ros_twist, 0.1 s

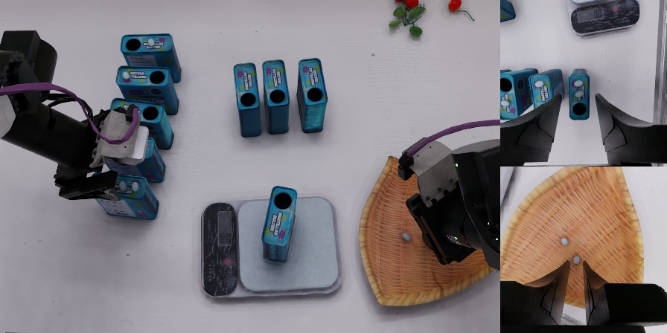R 239 -206 53, 39 28 -88, 60 -80 1, 20. L 287 234 132, -6 -64 -77, -100 8 1, 53. Camera 1 13 855, 39 5 -92, 4 -100 -4

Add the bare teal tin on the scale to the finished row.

right_twist: {linear: {x: -0.015, y: 0.019, z: 0.126}, angular: {x: -0.01, y: 0.00, z: -0.13}}
right_gripper: {position: 0.021}
left_twist: {linear: {x: 0.000, y: 0.000, z: 0.000}, angular: {x: 0.00, y: 0.00, z: 0.00}}
left_gripper: {position: 0.052}
